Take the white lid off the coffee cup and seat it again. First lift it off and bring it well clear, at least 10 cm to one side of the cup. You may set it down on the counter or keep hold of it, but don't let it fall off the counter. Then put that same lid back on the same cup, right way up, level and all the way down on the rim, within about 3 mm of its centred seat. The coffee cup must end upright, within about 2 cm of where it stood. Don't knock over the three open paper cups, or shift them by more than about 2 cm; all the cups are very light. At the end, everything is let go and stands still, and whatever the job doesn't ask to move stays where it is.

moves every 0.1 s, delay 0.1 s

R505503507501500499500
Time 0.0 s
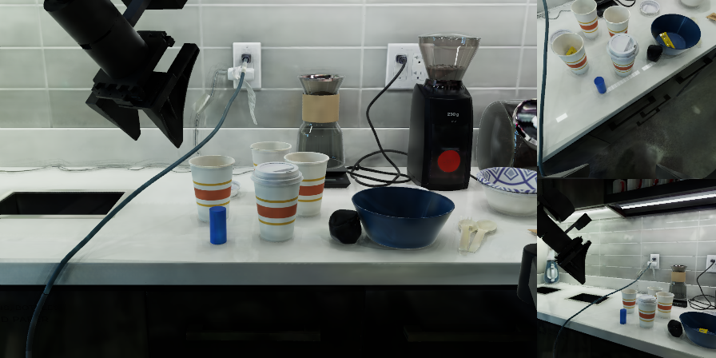C517 R468542417541570558582499443072

R511506514503500498500
R519512525505500497500
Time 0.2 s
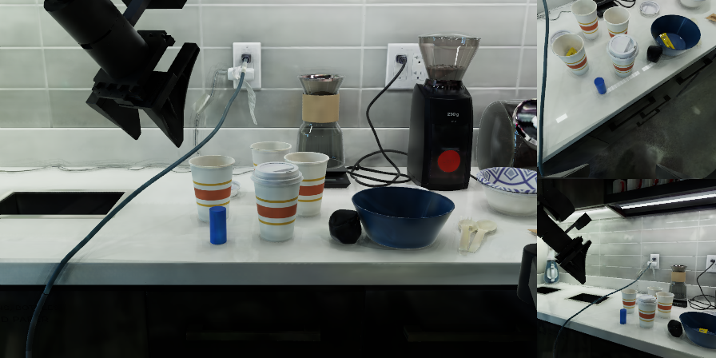C517 R469541417541569559582499443072

R525520532505500496500
R523524529503500498500
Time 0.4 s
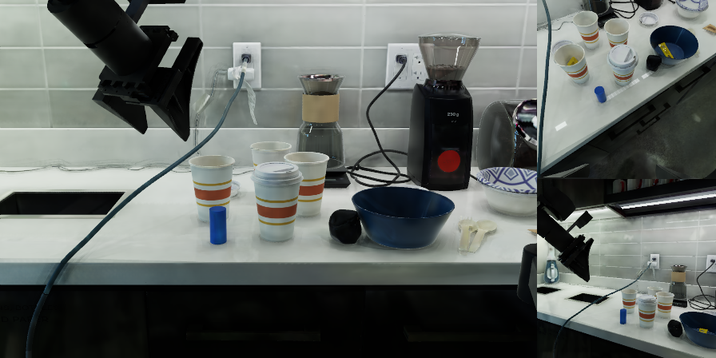C517 R471540420544565562582499443072

R526526532503500497500
R527524534505500496500
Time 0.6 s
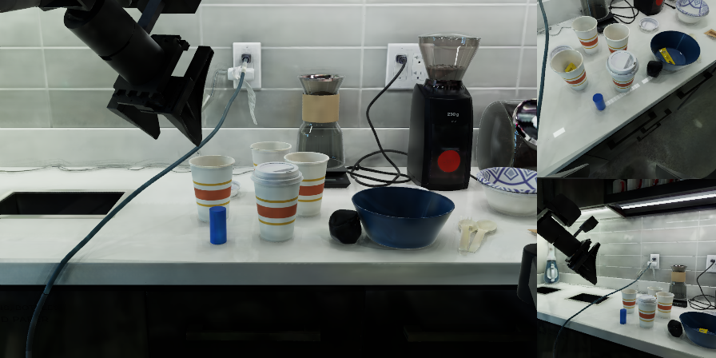C517 R475544426545563563582499443072

R528523534506500496500
R529525537506500496500
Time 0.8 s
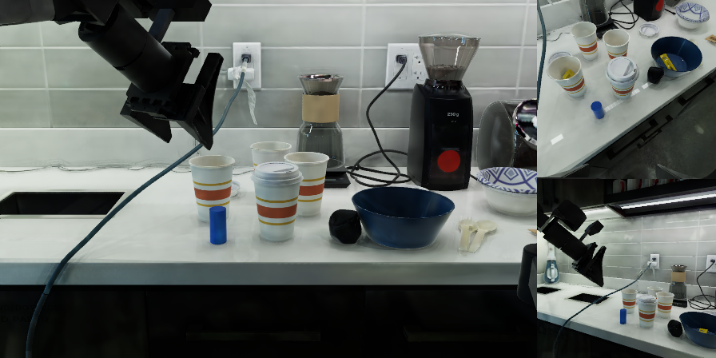C517 R477545429546561565582499443072

R530526538506500495500
R529525536506500496500
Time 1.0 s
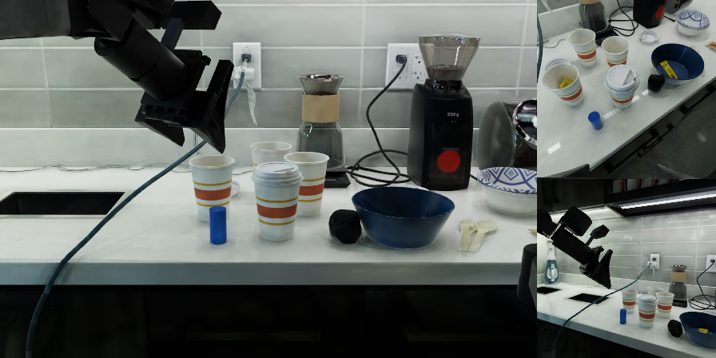C517 R482548436548556568582499443072

R528525537506500495500
R528525538506500495500
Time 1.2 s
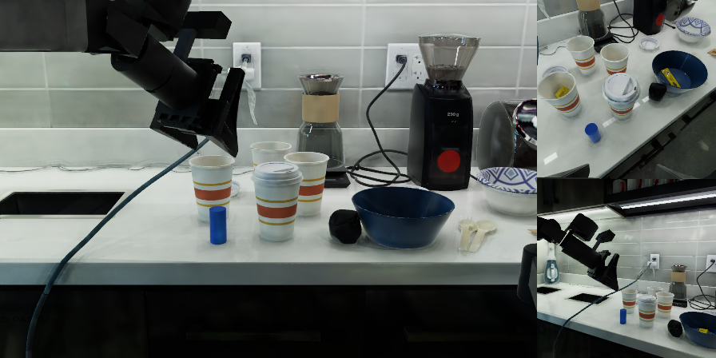C517 R485550440549554569582499443072

R527524536506500495500
R525526536506500496500
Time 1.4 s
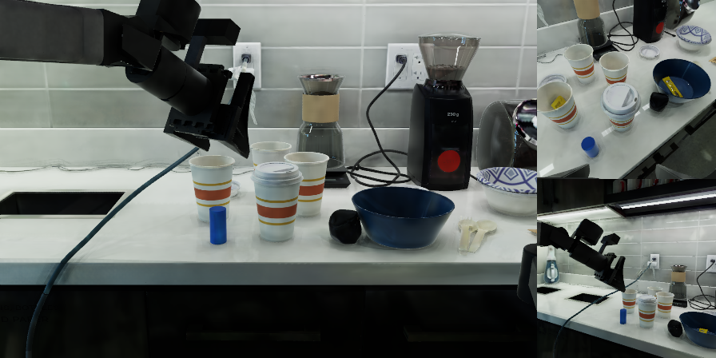C517 R489552446550549571582499443072

R522526533505500496500
R519525530504500497500
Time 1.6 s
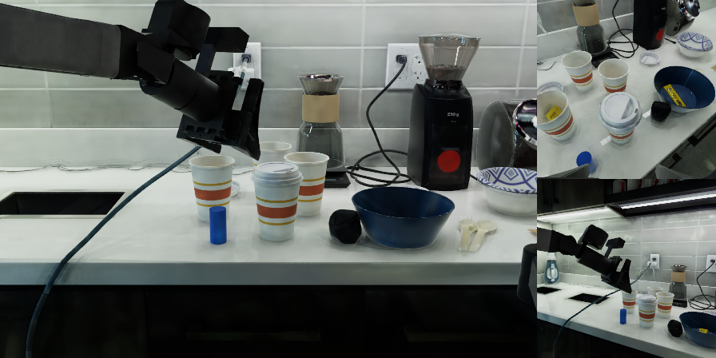C517 R494555452552544573582499443072

R515523526503500498500
R511520518
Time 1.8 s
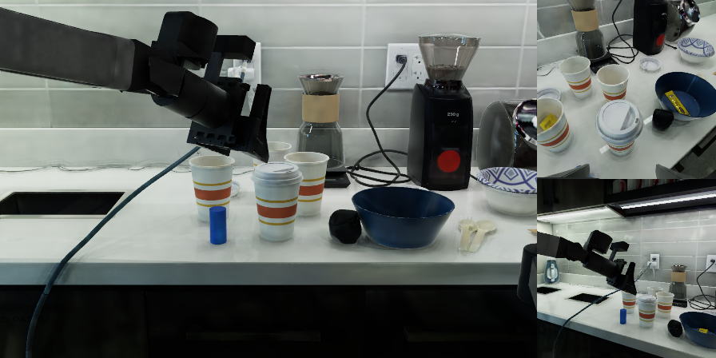C517 R496557455552542574582499443072

R510516515502500499500
R508513514
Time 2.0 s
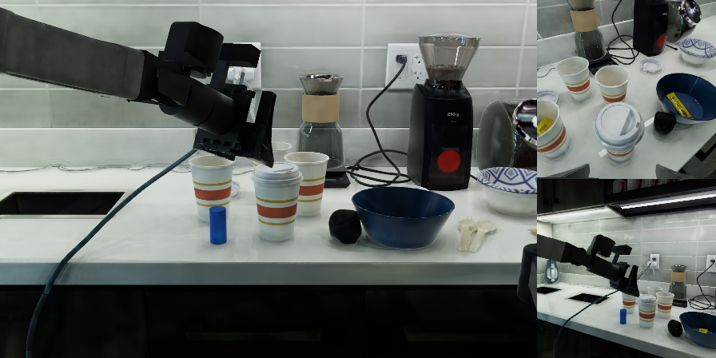C517 R497559457553541574582499443072

R508513514502500499500
R507515513
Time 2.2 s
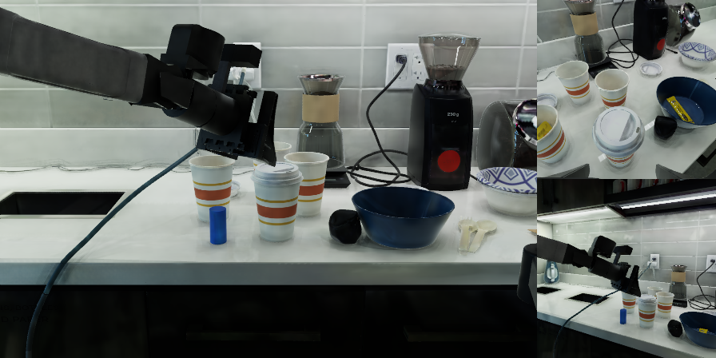C517 R499559459553539575582499443072

R506515513500500499500
R506514513
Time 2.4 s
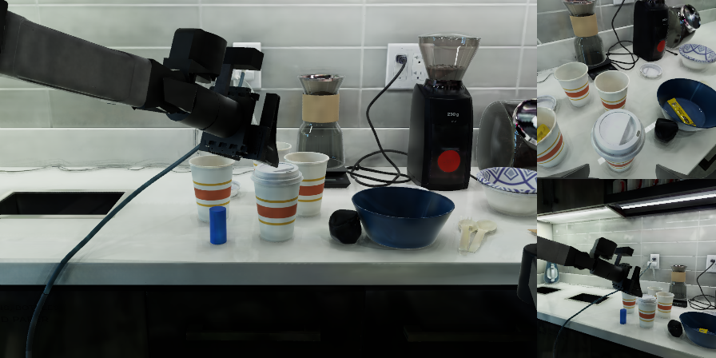C517 R500560460553538576582499443072

R506513513501500499500
R504512512
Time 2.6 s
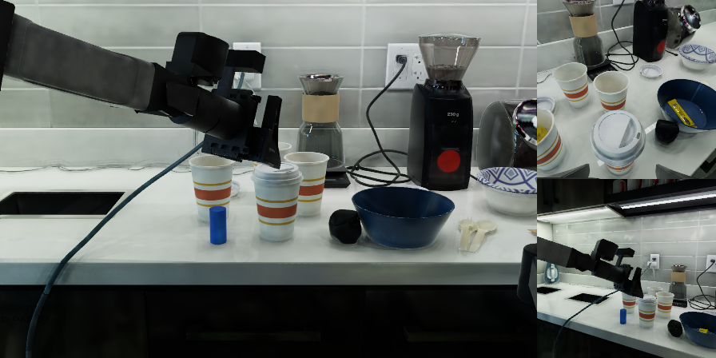C517 R500560461554537576582499442072

R502512509
R501513507
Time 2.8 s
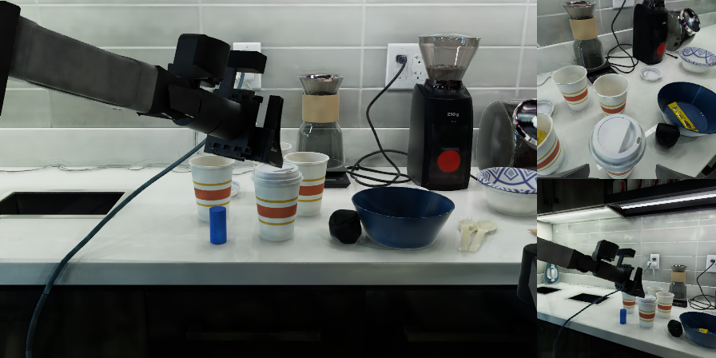C517 R501560462554535576582499442072

R500513506
R500514505
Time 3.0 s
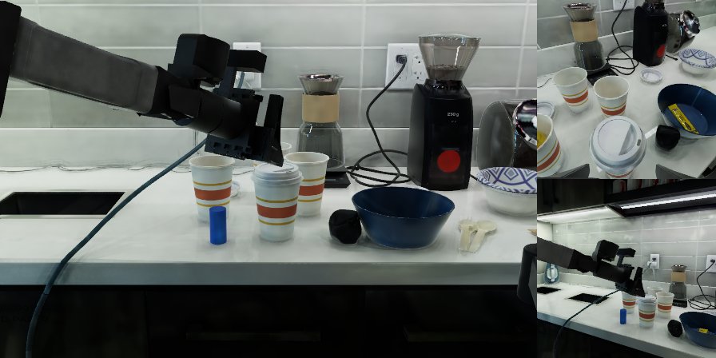C517 R501560463554534577582499442072

R500515505497500502500
R500514504498500502500
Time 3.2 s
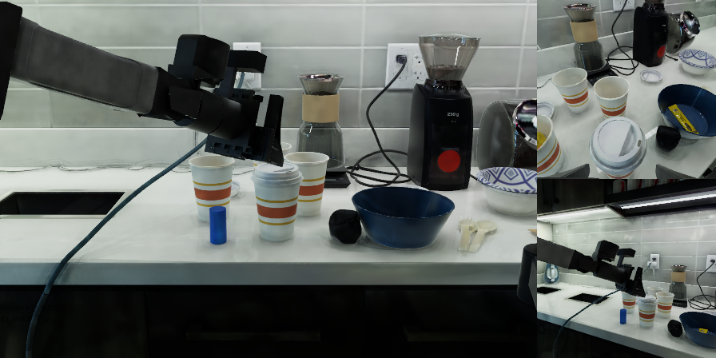C517 R501560463554535576582499443072

R500509502
R500503499
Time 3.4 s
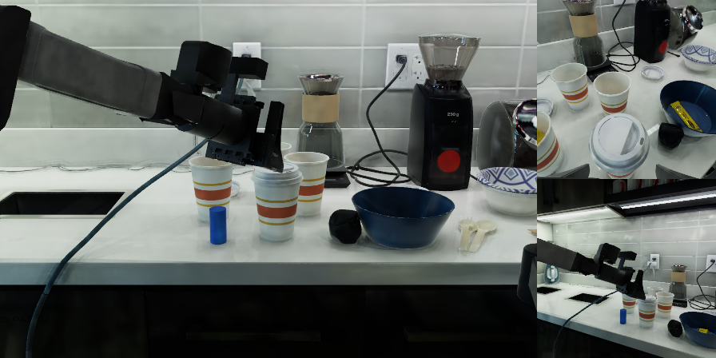C517 R501563464554537576582499443072

hold
hold
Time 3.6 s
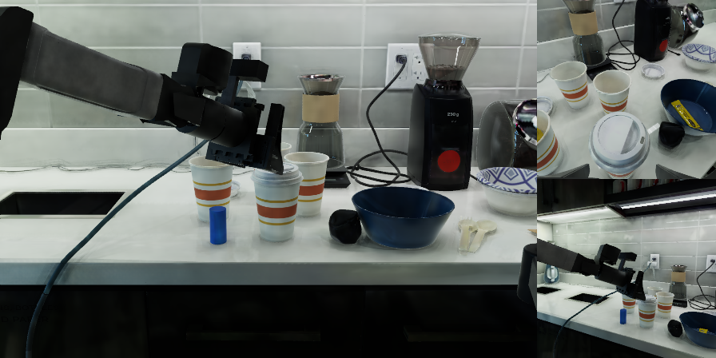C517 R501564464554537576582499443072

R502497504
R504495509
R506496513
R505501513
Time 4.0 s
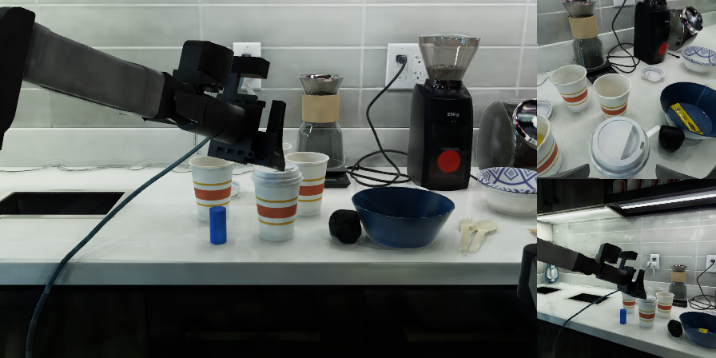C517 R503561466554535576582499442072

R503508509497499502500
R501512505496499502500
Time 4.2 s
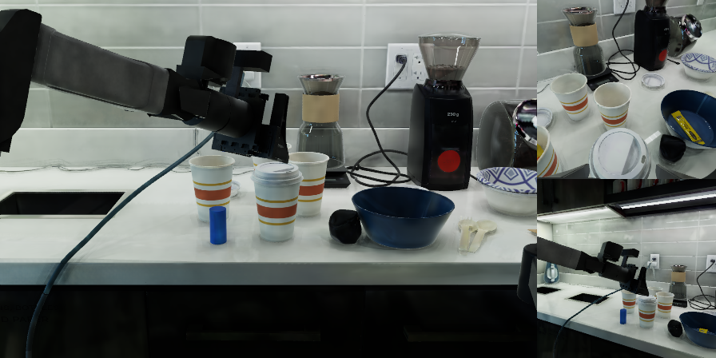C517 R504560468555533577582499442072

R500512504496499502500
R500510505496499502500
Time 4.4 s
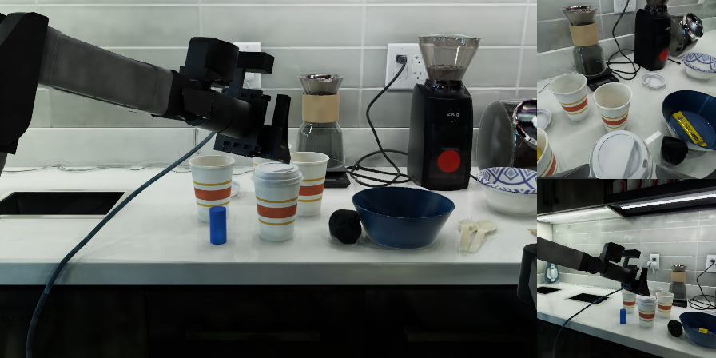C517 R504561469554534577582499443072

R501508506497499502500
R500509505497499502500
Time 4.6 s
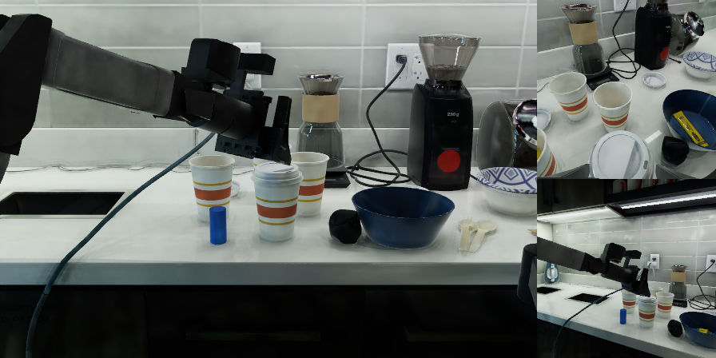C517 R505561470554534577582499443072

R499510503497499502500
R499511502497499502500
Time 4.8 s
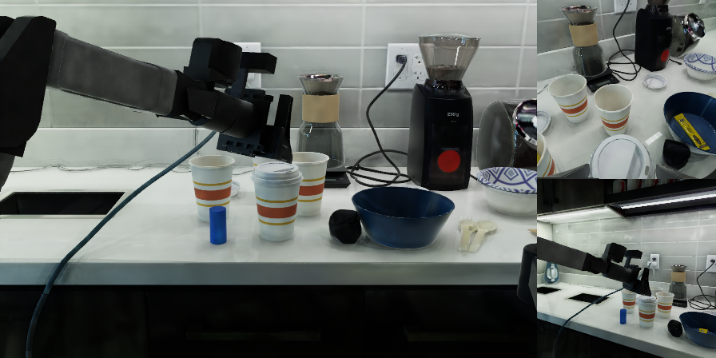C517 R505561471554534577582499443072

R498510501497499502500
R498508500497499502500
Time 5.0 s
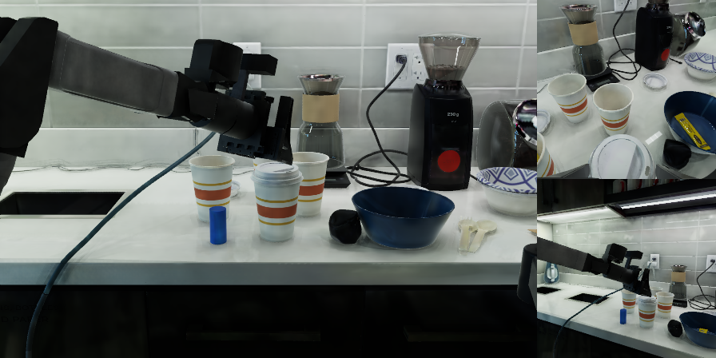C517 R505562472554534577582499443072

R497507500497499502500
R497507500497499502500
